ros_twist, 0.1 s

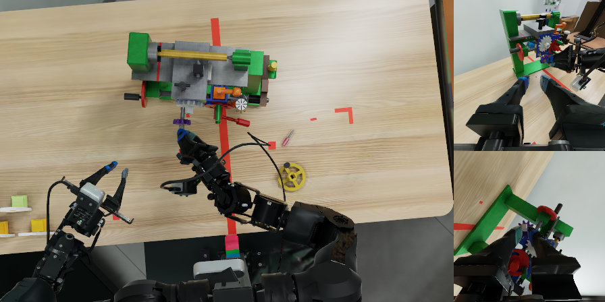R 333 84 160, 79 48 -38, 8 53 84, 9. L 263 217 226, 78 -57 -25, -59 -81 0, 21. Camera 175 0 1470, 8 -1 -100, -9 -100 0

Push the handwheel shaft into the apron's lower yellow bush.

right_twist: {linear: {x: 0.021, y: -0.001, z: 0.003}, angular: {x: 0.00, y: 0.00, z: 0.00}}
right_gripper: {position: 0.000}
left_twist: {linear: {x: 0.000, y: 0.000, z: 0.000}, angular: {x: 0.00, y: 0.00, z: 0.00}}
left_gripper: {position: 0.022}
